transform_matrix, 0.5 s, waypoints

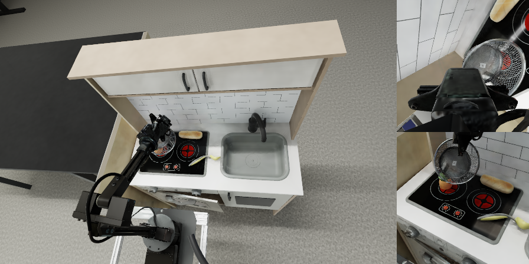R 331 46 151, 41 46 -79, -73 -35 -59, 4. Camera -10 -252 766, 45 20 -87, 7 -98 -19
matrix: 0.552 -0.727 0.409 0.331 -0.812 -0.355 0.464 0.046 -0.192 -0.588 -0.786 0.151; gripper: 0.004

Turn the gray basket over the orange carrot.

matrix: 0.691 -0.336 0.640 0.318 -0.707 -0.128 0.696 0.055 -0.152 -0.933 -0.325 0.191; gripper: 0.000
